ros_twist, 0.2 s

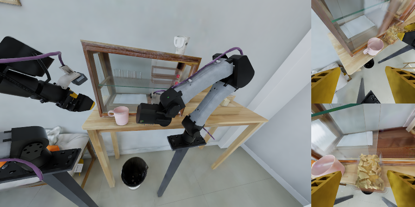R 144 -110 117, 90 11 -42, 5 -99 -15, 92. L 134 180 189, 58 -50 -64, -64 -77 1, 92. Camera -246 -9 409, 81 -28 -52, -24 -96 13

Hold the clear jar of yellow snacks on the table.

right_twist: {linear: {x: -0.026, y: -0.049, z: 0.077}, angular: {x: -0.03, y: 1.12, z: -0.53}}
right_gripper: {position: 0.093}
left_twist: {linear: {x: 0.031, y: -0.047, z: 0.028}, angular: {x: -0.07, y: -0.12, z: 0.05}}
left_gripper: {position: 0.093}
